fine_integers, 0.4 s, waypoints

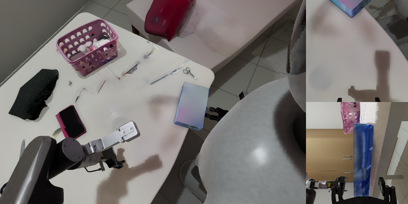R 131 -173 21, 89 46 -2, -2 0 -100, 69. L 272 224 104, -10 -32 -94, -95 30 0, 69. Camera 135 179 725, 28 -27 -92, -70 -71 0
13079,-17276,2081,-14143,8624,-8353,6940,27237,22382,10405,16813,-22965,2930,6940

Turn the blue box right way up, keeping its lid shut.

15709,-15947,2038,-14219,8505,-8214,6940,27238,22375,10405,16820,-22957,2926,6940
